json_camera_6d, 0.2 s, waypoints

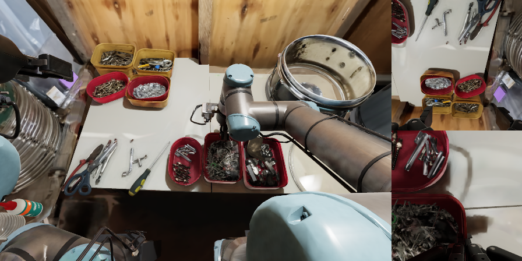R 103 16 790, -3 51 86, 9 -86 51, 4. L -310 -114 433, -2 -3 100, -100 1 -2, 87. Camera 762, 2 -45 -89
{"right": {"position": [0.103, 0.016, 0.790], "rotation": [-0.996, -0.088, 0.023, 0.087, -0.856, 0.510], "gripper": 0.004}, "left": {"position": [-0.310, -0.114, 0.433], "rotation": [0.005, 0.999, 0.034, -1.000, 0.006, -0.019], "gripper": 0.087}}

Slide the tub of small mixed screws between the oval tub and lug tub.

{"right": {"position": [0.102, 0.020, 0.786], "rotation": [-0.996, -0.089, 0.021, 0.088, -0.856, 0.509], "gripper": 0.000}, "left": {"position": [-0.310, -0.114, 0.433], "rotation": [0.005, 0.999, 0.034, -1.000, 0.006, -0.019], "gripper": 0.087}}
